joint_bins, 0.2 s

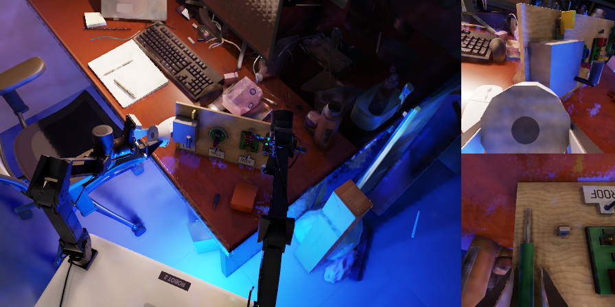R joints 16 134 140 -69 5 -171, 540 -166 136, 44 5 -90, -10 99 1, 30. L joints 10 97 40 40 46 0, 435 250 111, 77 -59 -24, -55 -81 22, 71. Camera -153 -269 1244, 47 19 -86, 37 -93 0

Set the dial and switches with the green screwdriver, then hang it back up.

127 137 143 122 128 128 88 128 128 128 128 128 128 86
